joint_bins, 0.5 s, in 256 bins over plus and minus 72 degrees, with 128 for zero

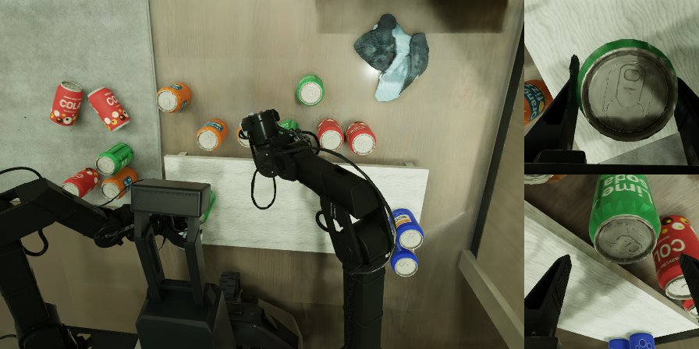R joints 39 101 -91 22 -42 -26, 335 -153 144, -11 -12 -99, 73 -68 0, 88. L joints -48 96 -36 -33 15 94, 161 66 189, -19 -45 -87, -92 40 0, 66. Camera 603 -185 1014, -37 10 -92, 3 -99 -11

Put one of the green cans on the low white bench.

128 128 128 128 128 128 223 102 170 105 120 152 117 65
